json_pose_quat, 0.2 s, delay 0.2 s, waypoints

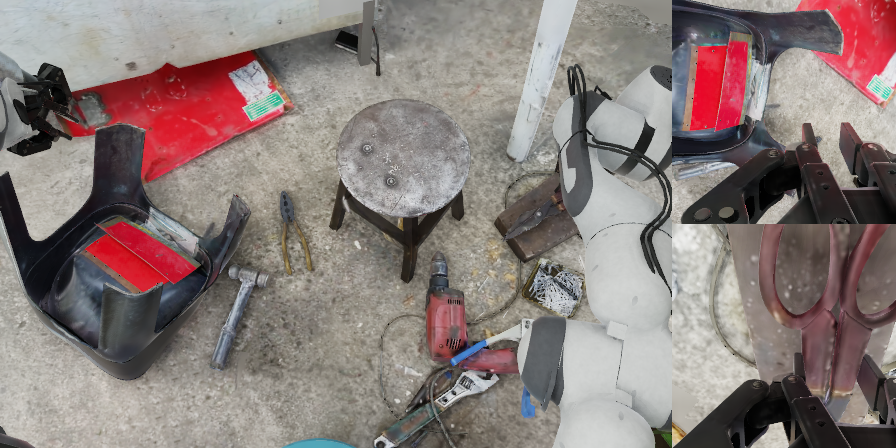R 750 -349 102, -12 13 -98, -75 -66 1, 42. L 506 488 429, 30 -5 -95, 94 -16 31, 24. Camera 82 -26 1226, 41 9 -91, 22 -97 0
{"right": {"position": [0.750, -0.349, 0.102], "rotation": [0.033, -0.909, 0.408, 0.081], "gripper": 0.042}, "left": {"position": [0.506, 0.488, 0.429], "rotation": [0.120, 0.754, 0.638, 0.100], "gripper": 0.024}}

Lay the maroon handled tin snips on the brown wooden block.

{"right": {"position": [0.762, -0.358, 0.090], "rotation": [0.021, -0.911, 0.405, 0.076], "gripper": 0.002}, "left": {"position": [0.506, 0.488, 0.428], "rotation": [0.122, 0.754, 0.638, 0.100]}}
